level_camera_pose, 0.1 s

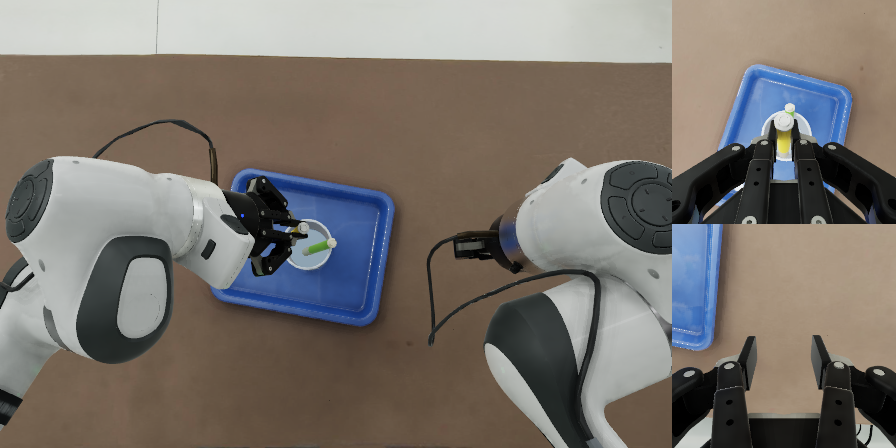R 231 638 58, 0 100 0, 100 0 6, 46. L -45 627 86, 56 82 4, 9 -1 -100, 15. Camera 865, 2 99 15, 100 -2 0
R558659265500600500600500506046 L489657271556582504509499400015

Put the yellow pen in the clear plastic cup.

L493657272562579503506500400000
